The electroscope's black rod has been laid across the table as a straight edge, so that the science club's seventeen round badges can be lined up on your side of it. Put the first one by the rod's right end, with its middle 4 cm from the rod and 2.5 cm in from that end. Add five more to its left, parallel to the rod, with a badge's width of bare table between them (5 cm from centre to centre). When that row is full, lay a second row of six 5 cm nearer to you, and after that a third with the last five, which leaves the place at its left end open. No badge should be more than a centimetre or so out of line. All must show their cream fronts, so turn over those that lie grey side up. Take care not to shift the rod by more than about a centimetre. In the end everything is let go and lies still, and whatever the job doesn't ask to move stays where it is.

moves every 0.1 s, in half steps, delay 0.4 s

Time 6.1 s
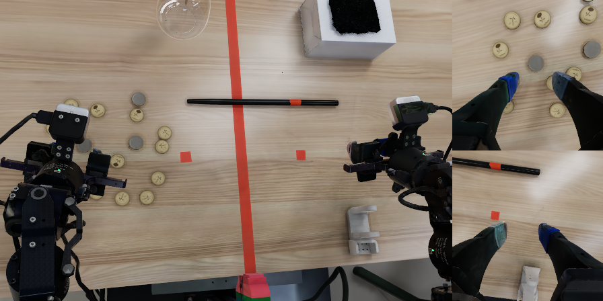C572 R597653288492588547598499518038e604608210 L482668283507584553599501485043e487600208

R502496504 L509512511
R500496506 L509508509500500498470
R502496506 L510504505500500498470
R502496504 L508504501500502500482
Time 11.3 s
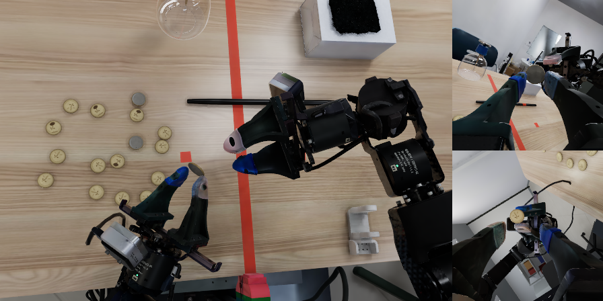C572 R531626274411535471544584468041e596605237 L523625270534464587570448451024e495602193

R488492501 L508492503
R494496504 L506496502
R498498506 L506498500
R498498506 L506498500
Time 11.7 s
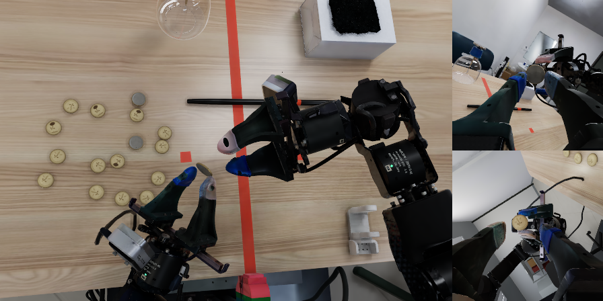C572 R529625273410531470541584465041e594605237 L525623270532459585568447449024e495603195

R498496506 L506498500
R498496506 L504498502
R498496506 L504498502
R498496506 L504498500
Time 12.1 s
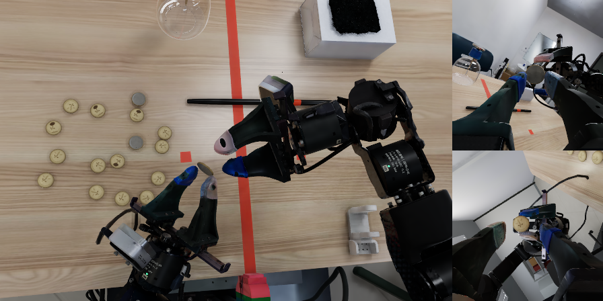C572 R528624272410530470540584464041e594605237 L525623270532458585568447449024e495603195

R498496506 L504498500
R498496506 L504498500
R500498504 L504498500
L504498500
L504498502
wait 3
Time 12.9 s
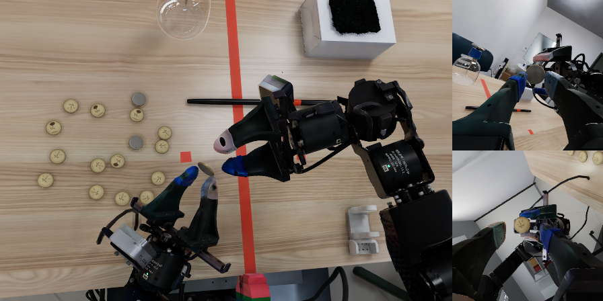C572 R528624273409530470540584464041e594605237 L525623270532458585568447449024e495603195

hold
R492498495
R485496489
R485496485
R487500485
R487502485
